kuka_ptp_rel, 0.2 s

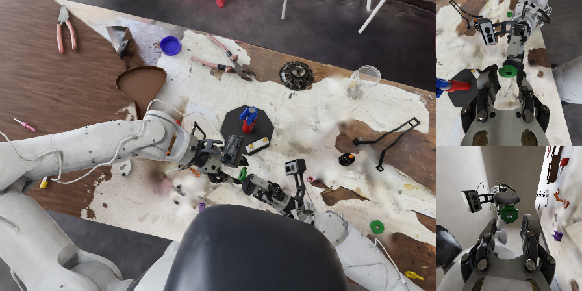R joints -54 -24 25 -122 59 -28 19, 316 -25 163, 31 91 27, 4 27 -96, 53. L joints -25 -34 22 -118 7 -33 -14, 326 7 175, -5 -86 -52, -100 7 -2, 36. Camera 159 27 868, 31 7 -95, 22 -98 0

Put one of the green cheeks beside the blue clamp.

R: PTP_REL {A1 0.49, A2 -1.32, A3 -0.02, A4 0.04, A5 -0.51, A6 1.12, A7 -0.91}
R: GRIP(53.8)
L: GRIP(0.0)
